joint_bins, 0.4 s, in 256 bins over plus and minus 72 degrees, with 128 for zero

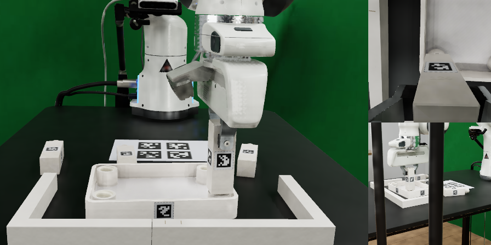R joints -1 27 4 -119 -4 147 -44, 586 25 116, -1 -2 -100, -100 -3 1, 32. Camera 1151 -107 276, -96 14 -24, 13 99 3

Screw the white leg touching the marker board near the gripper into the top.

144 128 113 128 138 129 203 100
